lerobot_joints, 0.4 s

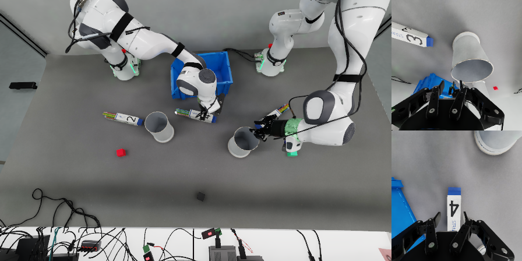R joints 37 43 23 -91 -20 128 -7, 376 55 67, -1 -1 -100, 97 -25 0, 66. L joints 1 21 -11 -105 -33 104 -51, 519 295 207, -37 -52 -77, 82 -57 0, 47. Camera 801 35 941, -34 -4 -94, 0 100 -4
{"right_j1.pos": 36.5, "right_j2.pos": 42.8, "right_j3.pos": 23.3, "right_j4.pos": -91.1, "right_j5.pos": -19.9, "right_j6.pos": 127.9, "right_j7.pos": -6.6, "right_grip.pos": 74, "left_j1.pos": 0.9, "left_j2.pos": 20.6, "left_j3.pos": -10.8, "left_j4.pos": -105.3, "left_j5.pos": -32.7, "left_j6.pos": 104.0, "left_j7.pos": -51.0, "left_grip.pos": 53}

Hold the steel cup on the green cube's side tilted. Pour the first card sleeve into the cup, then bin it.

{"right_j1.pos": 36.4, "right_j2.pos": 40.5, "right_j3.pos": 24.0, "right_j4.pos": -92.6, "right_j5.pos": -19.6, "right_j6.pos": 127.6, "right_j7.pos": -6.6, "right_grip.pos": 74, "left_j1.pos": 0.9, "left_j2.pos": 20.6, "left_j3.pos": -10.8, "left_j4.pos": -105.3, "left_j5.pos": -32.7, "left_j6.pos": 104.0, "left_j7.pos": -51.0, "left_grip.pos": 52}
